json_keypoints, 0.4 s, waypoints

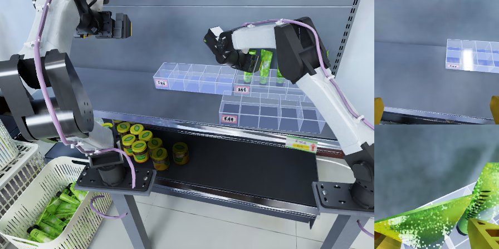R 514 -54 546, 71 -50 -49, -56 -83 4, 54. L 278 356 763, 84 0 -54, 0 -100 -1, 93. Camera -416 1 1016, 75 17 -64, 16 -98 -8
{"right": {"points": [428.5, 6.0, 604.5, 534.7, -23.2, 544.2, 493.8, -84.4, 546.9]}, "left": {"points": [176.8, 355.7, 828.2, 277.5, 299.5, 762.7, 278.0, 412.5, 764.1]}}

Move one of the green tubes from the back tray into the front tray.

{"right": {"points": [430.3, 8.1, 599.3, 536.4, -19.3, 538.2, 496.3, -80.6, 540.0]}, "left": {"points": [176.7, 355.7, 828.3, 277.5, 299.5, 762.9, 278.1, 412.5, 764.2]}}
